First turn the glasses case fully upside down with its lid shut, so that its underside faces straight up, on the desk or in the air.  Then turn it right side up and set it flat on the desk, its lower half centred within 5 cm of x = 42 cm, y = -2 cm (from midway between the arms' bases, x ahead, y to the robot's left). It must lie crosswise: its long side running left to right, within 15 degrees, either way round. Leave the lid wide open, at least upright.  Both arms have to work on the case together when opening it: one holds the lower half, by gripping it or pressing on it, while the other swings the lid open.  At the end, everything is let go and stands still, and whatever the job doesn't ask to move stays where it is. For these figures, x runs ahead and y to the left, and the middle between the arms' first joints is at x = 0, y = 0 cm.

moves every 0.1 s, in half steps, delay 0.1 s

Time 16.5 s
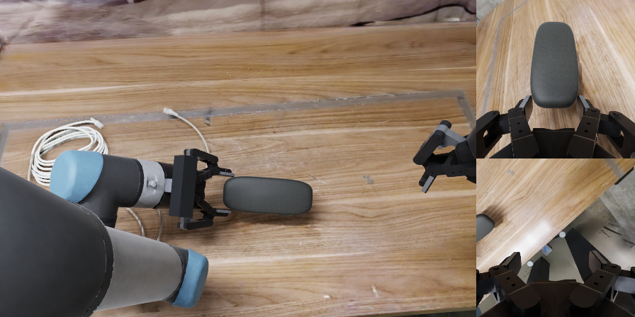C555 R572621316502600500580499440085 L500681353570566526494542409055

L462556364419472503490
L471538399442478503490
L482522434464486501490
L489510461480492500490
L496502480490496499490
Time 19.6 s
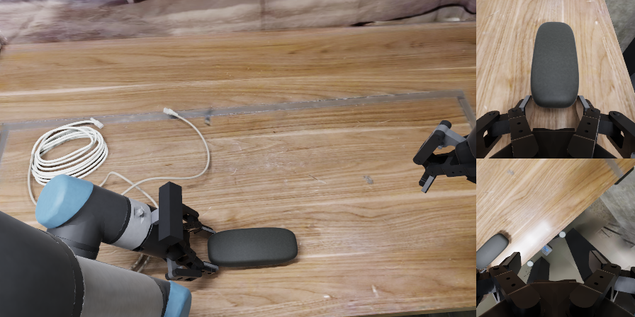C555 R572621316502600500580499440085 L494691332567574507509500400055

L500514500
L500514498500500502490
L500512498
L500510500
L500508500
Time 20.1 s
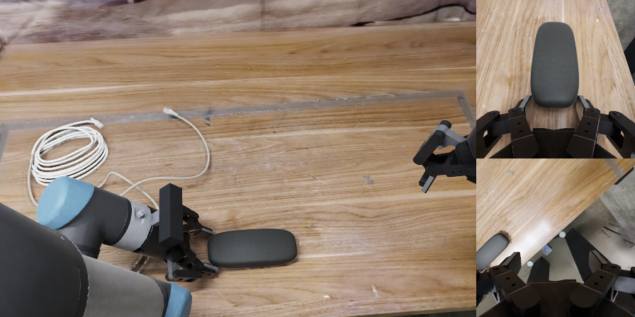C555 R572621316502600500580499440085 L494692332567574507510500400055

L500506500
L500506500
L500506500
L500506500
L500506500
L500506500
L500506500
L500504500
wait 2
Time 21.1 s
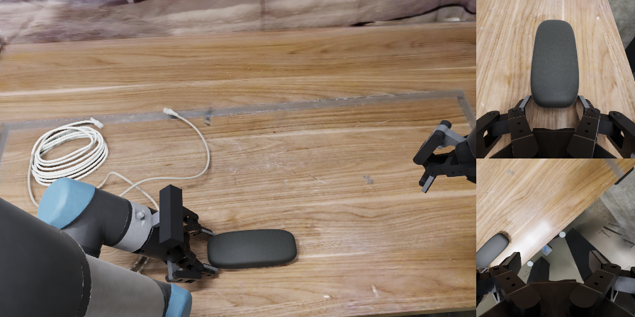C555 R572621316502600500580499440085 L494693332566574507510500400055

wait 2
R498502504
R495510512500504500500
R488522525500510500500
R476540542502516500500
R463558557502524502500
R449576570502530502500
R435594578502534502500
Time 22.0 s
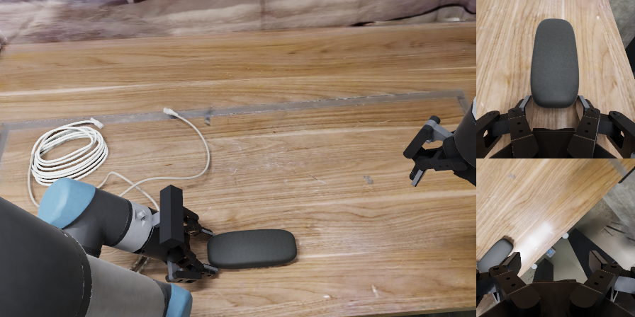C555 R570625321502600501576499435085 L494693332566575507509500400055

R418610583504540502500
R402624583504544502500
R386638578504548504500
R371648569504550504500
R360656558501552506500
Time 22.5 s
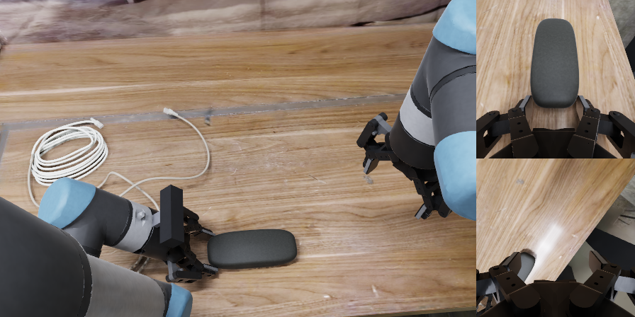C555 R558641333501600502561501420085 L494693332566575506509500400055

R352662543501552506500
R349664526501552506500
R349662508499552506500
R352658493499550506500
R361650481499546506500
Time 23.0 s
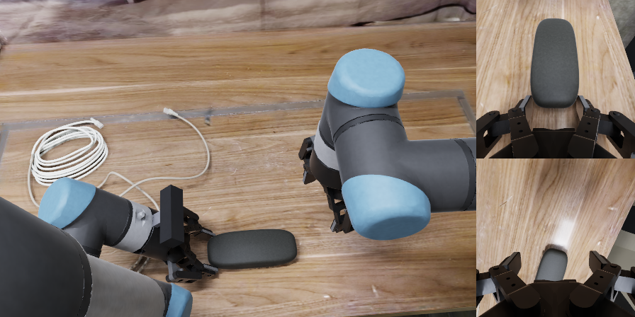C555 R537664340499600504537504407085 L494693332566575506509500400055

R372638470499542506500
R387624466499538506500
R403606463500532504500
R423586465498526504500
R442562471498518502500
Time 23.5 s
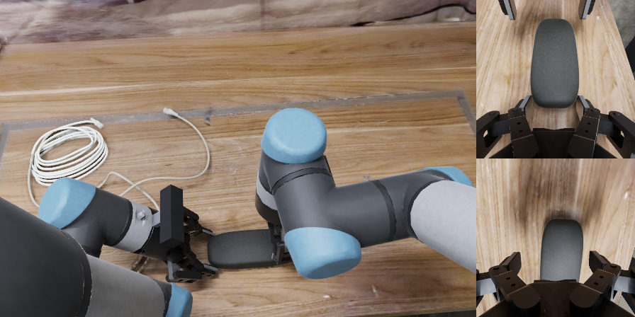C555 R519684337497600504516505401085 L494693332566575506509500400055

R464540479498512502500
R479524486498506502500
R489514491
R495508493
R496506496
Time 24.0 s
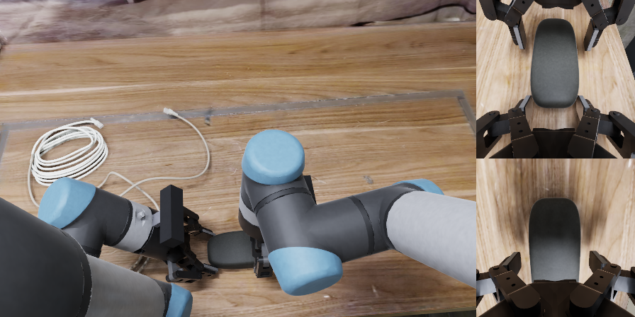C555 R513689334496600504509504401085 L494693332566575506509500400055

R496506496
R496504496
R498504496
R498504496
R498504496
R498504496
R498504498
R498504498
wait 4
R500498502500500500460
R500498504500500500460
R500498504500500500460
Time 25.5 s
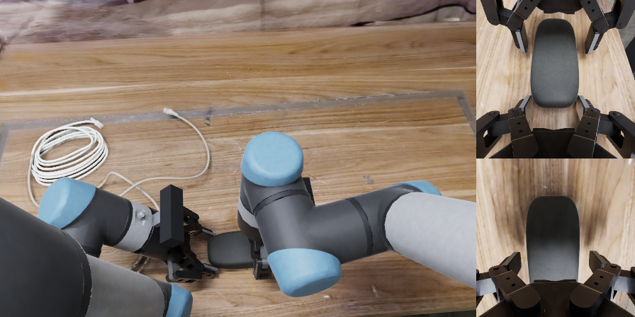C555 R513690334496600503509504401085 L494693332566575507509500400055

R500498504
R500494504490500499460
R502490500480500498460
R502486502462500497460
R502482504450498495460
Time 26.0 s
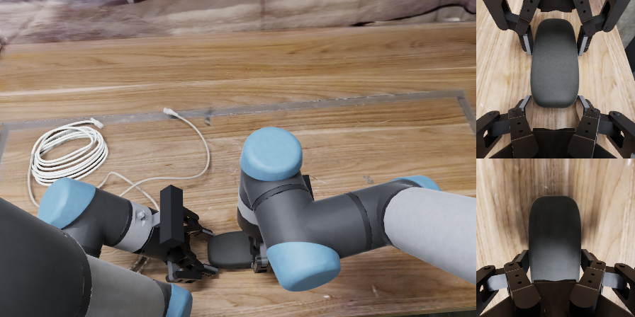C555 R513690334496600500509501400062 L494693332566575506509500400055

R501480506440498495490
R501478506434498494490
R501478508432498494490
R501478510430498494490
R501478512430498494490
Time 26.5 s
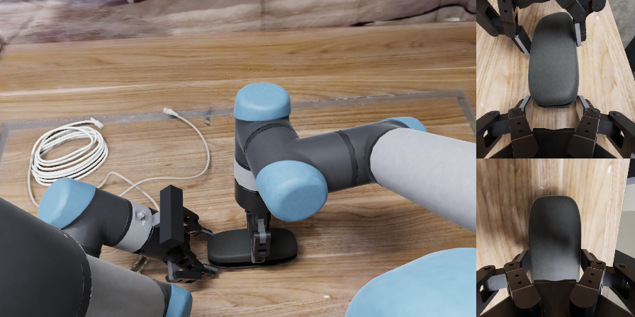C555 R513687335499596471510471405062 L494693332566575506509500400055

R501480512430498494490
R501482512440498495490
R501486510450498495490
R501488510460498498490
R501490508466500499490
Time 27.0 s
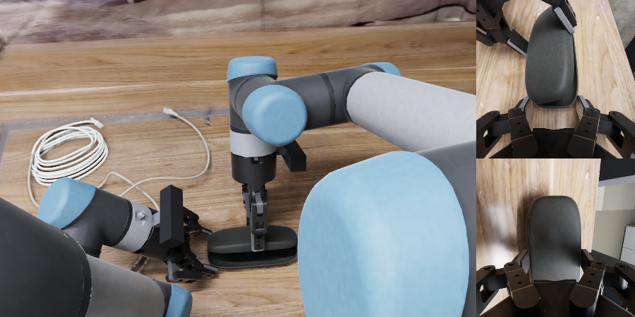C555 R513685337503581441509441419062 L494693332566575506509500400055

R501492508470500499490
R501492506476500498490
R501492506476500498490
R501494506476500498490
R501494506476500498490
